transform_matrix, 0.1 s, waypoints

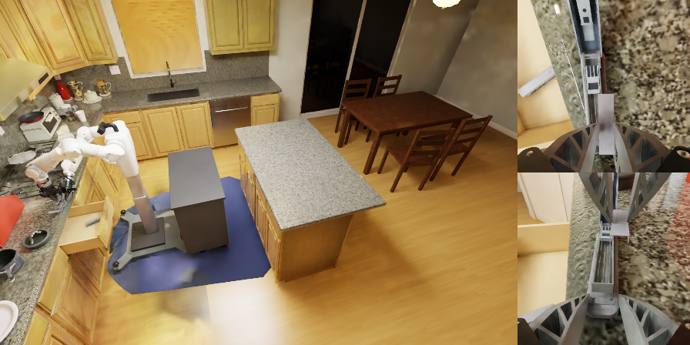R 442 259 7, 12 86 -50, 99 -14 -1, 27. L 462 304 67, 1 2 -100, 97 -24 1, 11. Camera -608 2021 1444, -22 -74 -64, -96 28 0
right matrix: 0.074 0.990 0.117 0.442 0.496 -0.138 0.857 0.259 0.865 -0.006 -0.502 0.007; gripper: 0.027
left matrix: 0.240 0.971 0.013 0.462 0.970 -0.241 0.017 0.304 0.020 0.009 -1.000 0.067; gripper: 0.011

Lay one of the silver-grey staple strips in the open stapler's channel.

right matrix: 0.074 0.991 0.116 0.443 0.498 -0.137 0.856 0.258 0.864 -0.006 -0.504 0.006; gripper: 0.000
left matrix: 0.216 0.976 0.005 0.451 0.976 -0.216 0.013 0.296 0.014 0.002 -1.000 0.065; gripper: 0.005
